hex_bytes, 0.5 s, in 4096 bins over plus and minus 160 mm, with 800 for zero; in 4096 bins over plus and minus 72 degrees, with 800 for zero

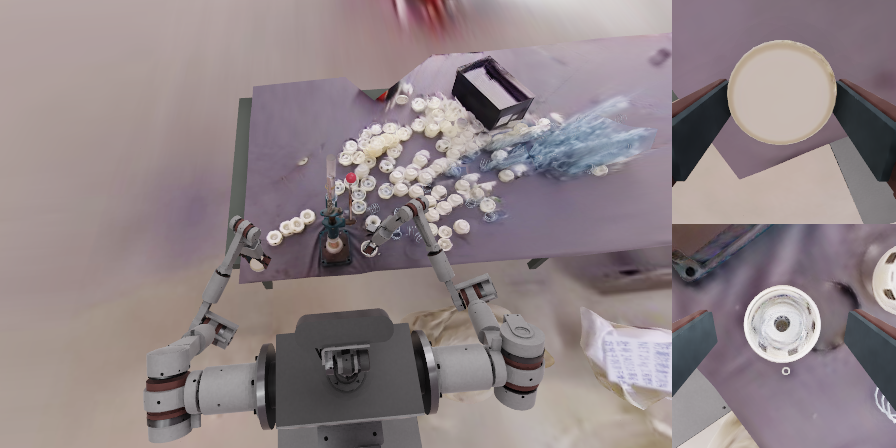R 105 1236 618, -28 95 16, 50 1 87, 77. L -329 1273 553, 1 100 0, 94 -1 -35, 62. Camera 1296, -2 87 50, 100 2 0

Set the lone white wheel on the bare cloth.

7BD7E68CE8007FF8020078117FC7E78027FB7F9003
